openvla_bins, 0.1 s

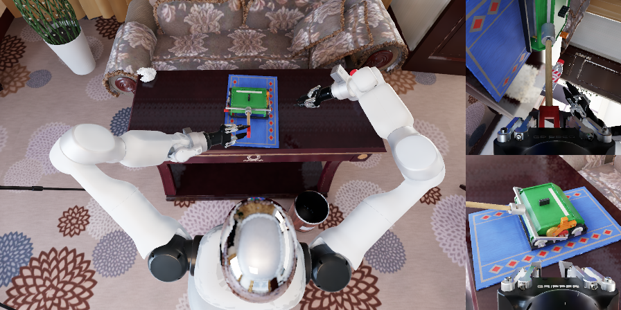R 273 -221 1142, -62 10 78, 41 -81 42, 29. L 58 -100 1076, 88 -27 40, 3 -80 -60, 30. Camera 1054, 1 -46 -89

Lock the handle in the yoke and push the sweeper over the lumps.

128 128 128 128 128 128 71 128 124 130 128 128 128 0
